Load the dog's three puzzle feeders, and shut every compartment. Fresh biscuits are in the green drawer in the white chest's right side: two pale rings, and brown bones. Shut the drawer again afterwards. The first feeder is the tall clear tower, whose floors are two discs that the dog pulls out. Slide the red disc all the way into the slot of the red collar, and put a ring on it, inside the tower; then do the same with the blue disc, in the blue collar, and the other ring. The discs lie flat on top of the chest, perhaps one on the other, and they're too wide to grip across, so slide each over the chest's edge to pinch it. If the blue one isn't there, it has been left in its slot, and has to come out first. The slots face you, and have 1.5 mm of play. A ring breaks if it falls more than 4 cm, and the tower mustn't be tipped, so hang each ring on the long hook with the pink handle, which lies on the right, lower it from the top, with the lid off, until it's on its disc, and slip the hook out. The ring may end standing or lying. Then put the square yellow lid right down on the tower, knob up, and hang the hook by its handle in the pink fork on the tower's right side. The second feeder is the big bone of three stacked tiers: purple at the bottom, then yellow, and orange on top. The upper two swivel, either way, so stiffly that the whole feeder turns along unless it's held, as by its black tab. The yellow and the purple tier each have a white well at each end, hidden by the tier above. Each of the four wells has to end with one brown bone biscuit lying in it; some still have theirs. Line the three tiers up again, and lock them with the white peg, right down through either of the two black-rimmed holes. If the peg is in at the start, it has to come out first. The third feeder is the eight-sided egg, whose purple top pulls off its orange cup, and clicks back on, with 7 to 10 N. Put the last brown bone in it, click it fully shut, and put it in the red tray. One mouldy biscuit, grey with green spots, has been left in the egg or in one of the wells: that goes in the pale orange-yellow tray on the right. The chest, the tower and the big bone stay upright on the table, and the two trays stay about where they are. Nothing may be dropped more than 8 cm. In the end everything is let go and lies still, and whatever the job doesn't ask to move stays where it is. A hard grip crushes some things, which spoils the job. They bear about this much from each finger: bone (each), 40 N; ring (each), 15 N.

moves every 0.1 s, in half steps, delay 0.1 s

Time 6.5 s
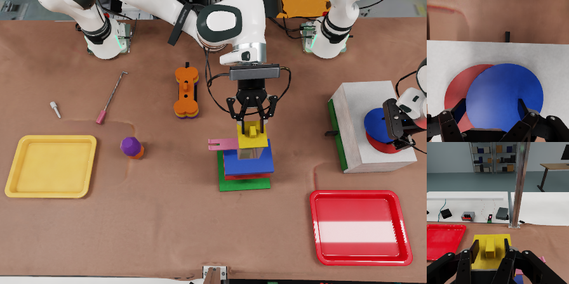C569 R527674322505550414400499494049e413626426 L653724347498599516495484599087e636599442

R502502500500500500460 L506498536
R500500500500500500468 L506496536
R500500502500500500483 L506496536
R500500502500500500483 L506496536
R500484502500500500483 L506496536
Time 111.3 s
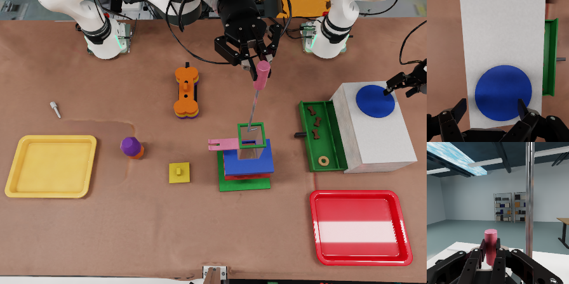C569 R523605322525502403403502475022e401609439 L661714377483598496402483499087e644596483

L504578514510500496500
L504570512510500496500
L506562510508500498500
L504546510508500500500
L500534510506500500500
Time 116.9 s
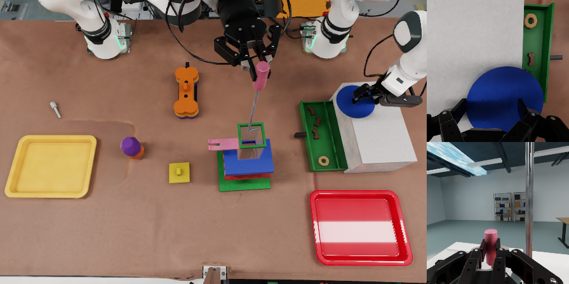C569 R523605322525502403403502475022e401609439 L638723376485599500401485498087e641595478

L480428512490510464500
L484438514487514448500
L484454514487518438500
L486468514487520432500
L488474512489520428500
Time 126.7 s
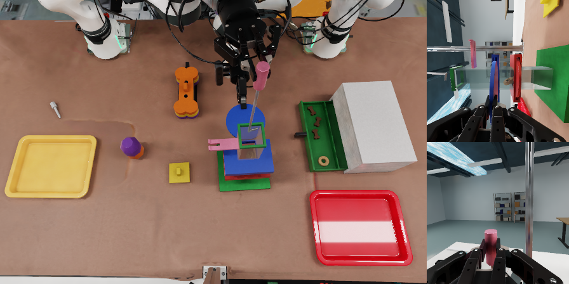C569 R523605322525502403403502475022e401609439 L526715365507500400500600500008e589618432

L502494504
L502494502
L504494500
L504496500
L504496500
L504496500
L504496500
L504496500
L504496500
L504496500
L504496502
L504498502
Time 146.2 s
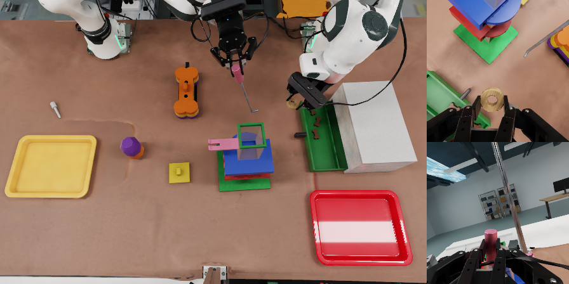C569 R516655359510503401404527491022e401604451 L566707367459591498431471567042e621595471

L460510518499484570500
L458512514501484570500
L452514509503484572500
L448516505505486572500
L444516505507488570500
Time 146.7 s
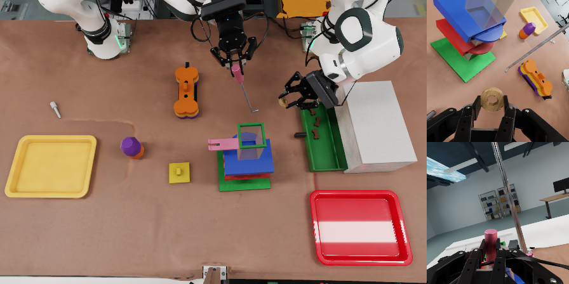C569 R516655359510503401404527491022e401604451 L558709369427568493442444559042e625595468

L444512501507490568500
L440512497505492554500
L438514493500494542500
L452504491498496528500
L464492488494496518500
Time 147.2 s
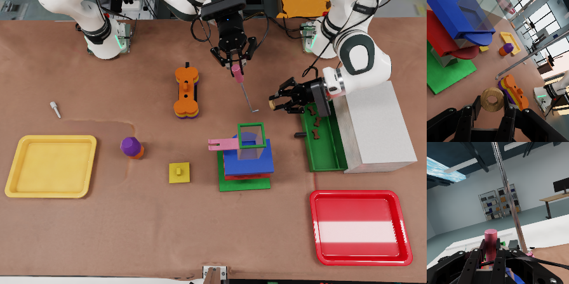C569 R516655359510503401404527491022e401604451 L549715370410543494460425552042e626596454

L480482488494496512500
L488478490492496510500
L490476492492498508500
L490478494492498508500
L494482496494498506500
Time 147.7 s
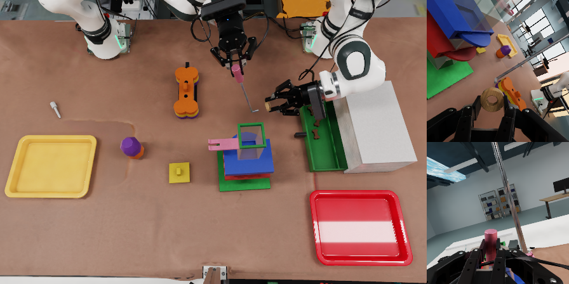C569 R516655359510503401404527491022e401604451 L547714368409540493462424553042e626597451

L498488498496498504500
L500492502
L502494504
L502496504
L502496504
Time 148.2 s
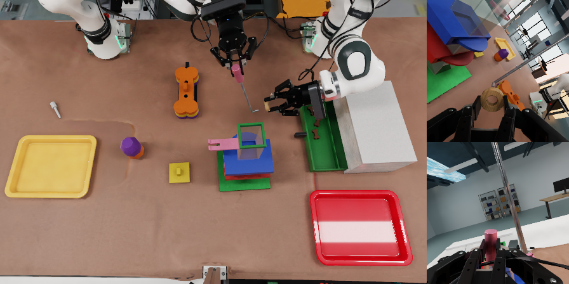C569 R516654359510503401404527491022e401604451 L546712367408538491463424554042e626597451

L502496504
L502496504
L502498504
L504498506
L504500506
L502502506
L502502504
hold
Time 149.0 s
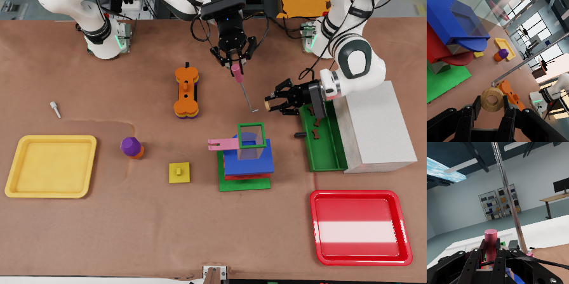C569 R516654359510503401404527491022e401604451 L547712368408539491463425554042e626596452

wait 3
L490500490
L482502484
L472502476
L466504468
L470508468
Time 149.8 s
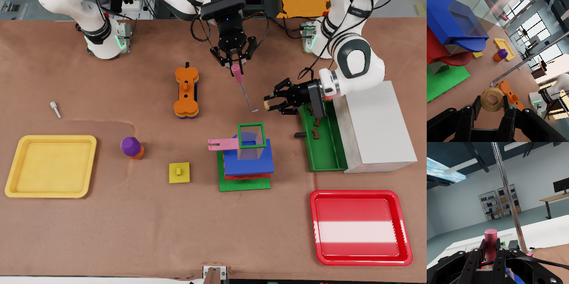C569 R516654359510503401404527491022e401604451 L545711368408538491464425555042e625596452

L478514472
L484518476
L488522478
L480526478
L474528476
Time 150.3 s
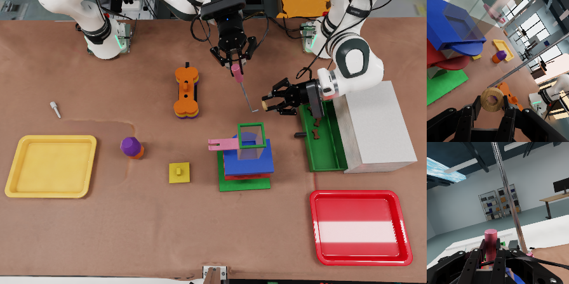C569 R516654359510503401404527491022e401604451 L544710367408538491464425555042e625596452

L468530478
L466530482
L468530484
L470528484
L476526484
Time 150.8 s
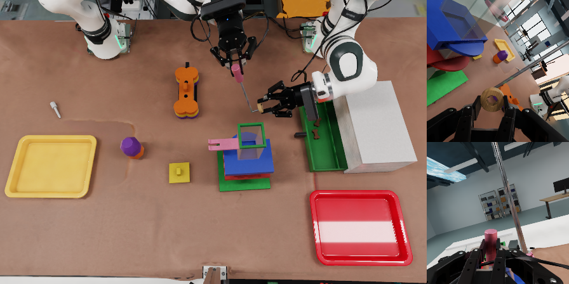C569 R516654359510503401404527491022e401604451 L539712366408538491463424554042e624597449

L476524484
L474526486
R504496502 L474526488
R504496504 L476524488
R506494504 L478522490
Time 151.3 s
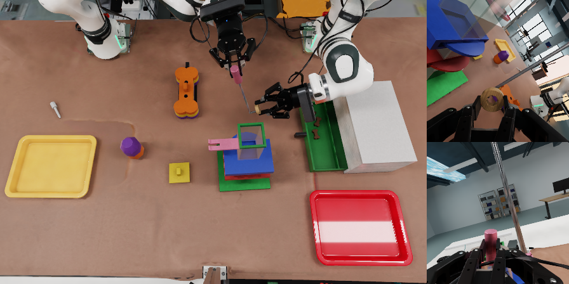C569 R515655359510503401404526491022e401604451 L538713365408538491463424553042e624598447

R506494504 L482520490
R506494504 L482520490
R506496504 L482520492
R506496504 L484522492
R504496504 L486520492
R504496502 L490518494
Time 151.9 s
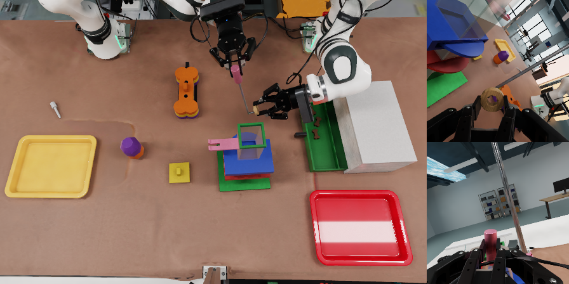C569 R515655359510503401404527491023e401604451 L536714364408539491463424554042e623599445

R502496502 L494512496
R498504496 L500502496
R494510492 L508494496
R496508494 L510494498
R496508494 L510494500
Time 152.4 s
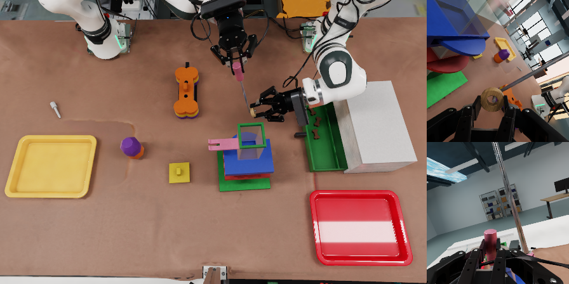C569 R516654360511503401404527490023e401604451 L534717363408539492463424554042e623600442

R496508494 L510494500
R496508494 L510494500
R496508494 L510494500
R496508496 L508494502
R498506496 L506494504
R498506498 L506494504
R498504498 L504494506
L502494508
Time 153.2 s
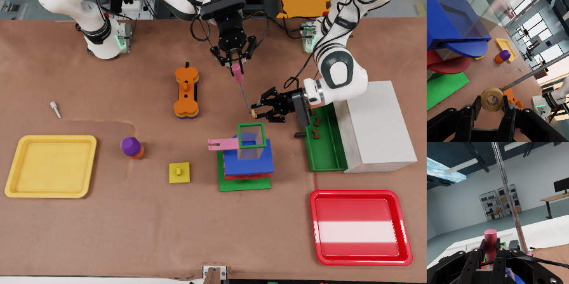C569 R516654359510503401404527491022e401604451 L535716363408539491463424554042e623600442

L502496510
L500498510
L500498508
L498498506
L496498502
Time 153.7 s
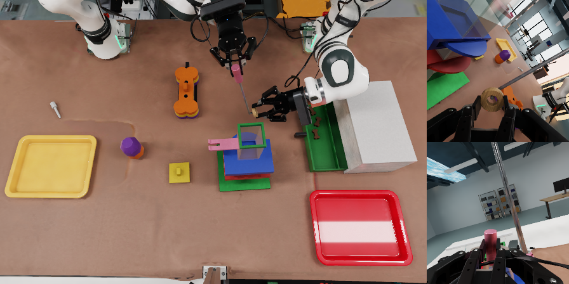C569 R516654359510503401404527491022e401604451 L536716364408539491462425554042e623599443

L496500502
L496500502
L496500502
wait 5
L500500498500500500520
L500502498500500500520
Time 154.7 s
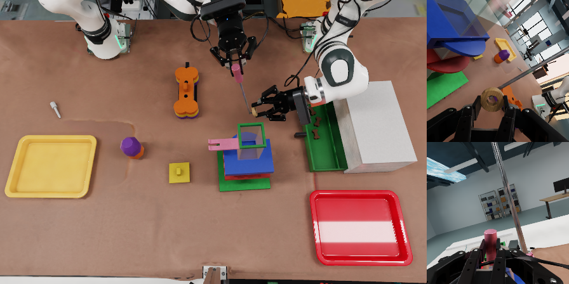C569 R516654359510503401404527491023e401604451 L535716364408539491463425554049e623599443

L500502498500500500520
L500502498500500500507
hold
hold
hold
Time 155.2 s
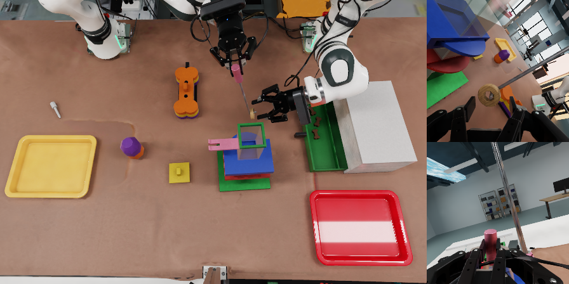C569 R516654359510503401404527491023e401604451 L535716364408539491463425554062e623599443

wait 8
L512494500
L528488502
L556476503502498502500
L582466507504498502500
L602458499518492512500
L612454489530486520500
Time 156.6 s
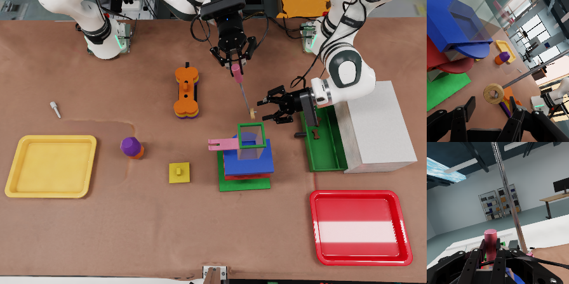C569 R516654359510503401404527491023e401604451 L545713361407535490465420549062e626599444

L604458483538484526500
L592468479540484526500
L572478481538488524500
L554488483534490520500
R500488500 L530500492522496512500
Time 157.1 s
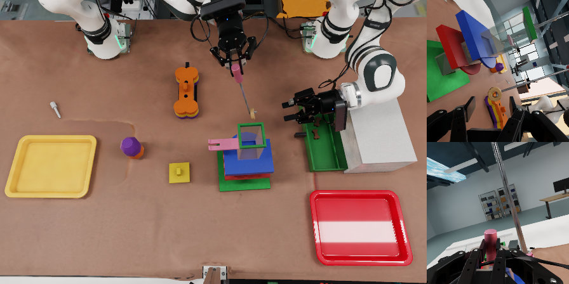C569 R516654359510503401404527491023e401604451 L561707357403522486475407527062e631599444

R500474500500498504490 L514506496514500506500
R500444498500496506490 L504506498508502502500
R500414496500496506490
R498386496500494508490
R494368498500492508490
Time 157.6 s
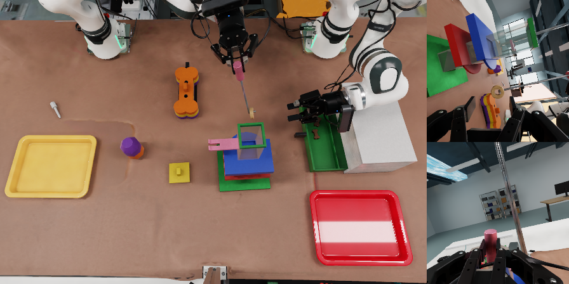C569 R517647358511503401403523490022e399603452 L562707357403520486477405523062e632599442

R492362500500492508490
R490362502500492508490
R492366502500492510490
R494370502500490510490 L496502500
R496372496500490510490 L494502502
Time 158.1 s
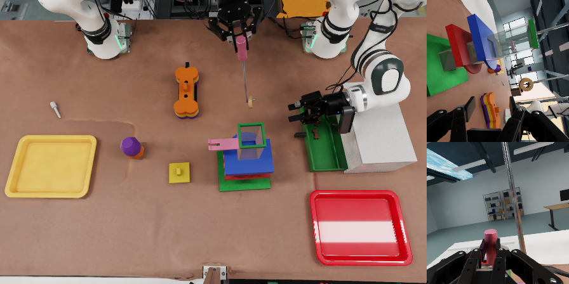C569 R517623357515503401402516486022e393599457 L563707356403520487477405522062e632599441

R496372490500490510490 L496500502
R502380468500490510490
R509388450500490512490
R519420422498490512490
R531450400500490510490
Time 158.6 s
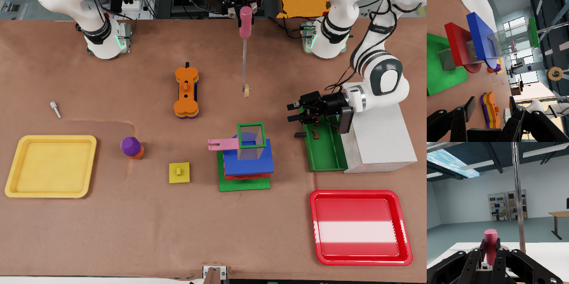C569 R517601352520502402402507480022e392599456 L562707356403520487477405522062e632600441

R543486387500490508490
R551506381502490508490
R549514387500492506490
R543510397498492504490
R535508412496494500490
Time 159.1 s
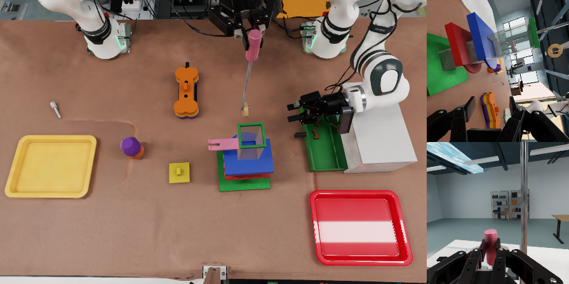C569 R521603331522506403403502478022e397604445 L562707356403520487477405522062e632600441

R527506422494494500490
R521498448494494498490
R520490470494494500490
R518484488494494500490
R516480498494494500490
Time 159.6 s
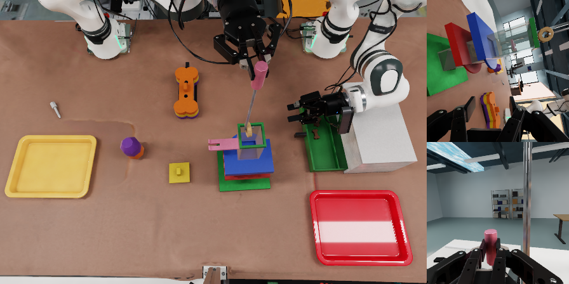C569 R522605322523506403403502477022e401609439 L562707356403520487477405522062e632600441

R514482502494496500490
R514484502494496500490
R512490500
R510494500
R508500498
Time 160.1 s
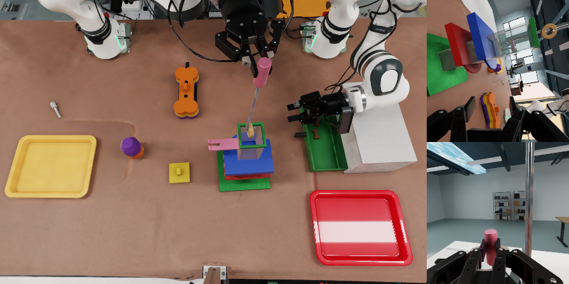C569 R523603323525503403403501475022e401609439 L562707356403520487477405522062e632600441

R504500498
hold
hold
hold
hold
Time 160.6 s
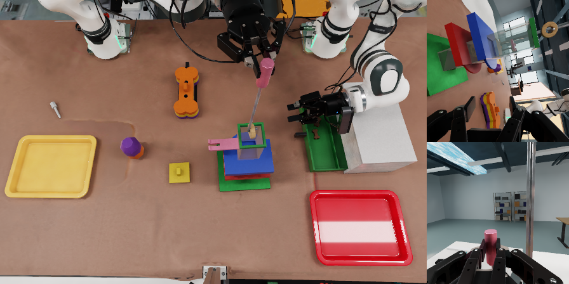C569 R524603322525503403403501475022e402610438 L562707356403520487477405522062e632600441

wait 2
R500508504
R504514508
R504526508
R504540508
R500554506
R498566506
R494572506
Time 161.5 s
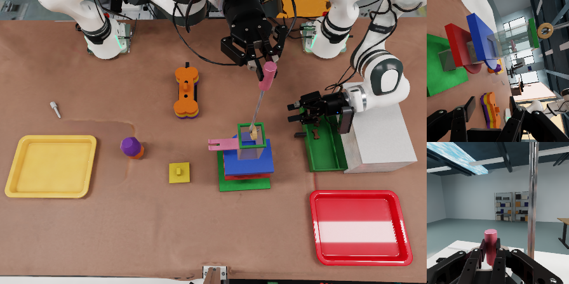C569 R526610323526503403403500474022e403610438 L562707356403521487477405523062e632599441

R492576506
R492582506
R490586508
R492590508
R492594508
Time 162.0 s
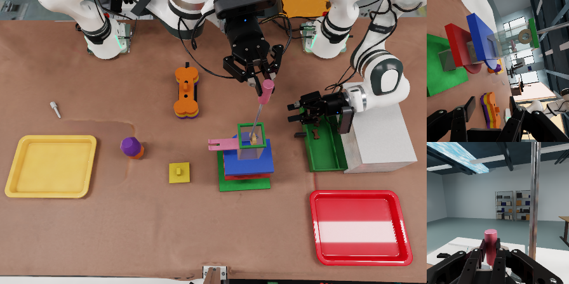C569 R528625323527503404404500473022e404611437 L562707356403521487477405523062e632599441

R490568508
R490562508
R490554508
R488544508
R488544508
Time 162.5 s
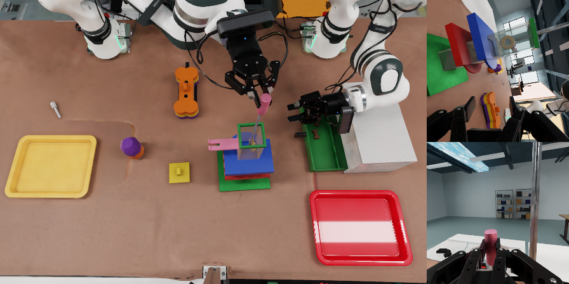C569 R529635323526504404404500474022e405613436 L562707356403521487477405522062e632599441

R488540506
R488536506
R488528506
R486524506
R486520506
